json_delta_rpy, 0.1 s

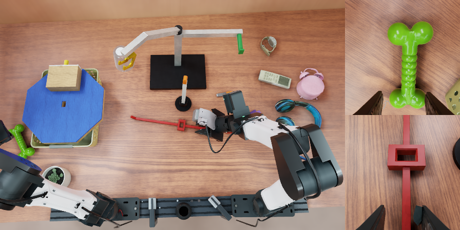R 272 -61 21, 11 69 -71, 98 -18 -2, 34. L 231 596 93, 14 8 -99, 52 -85 1, 39. Camera 33 31 895, 32 0 -95, -2 -100 -1

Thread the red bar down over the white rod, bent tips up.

{"right": {"position": {"x": 0.3, "y": 0.4, "z": 0.2}, "grip": 0.37}, "left": {"grip": 0.43}}
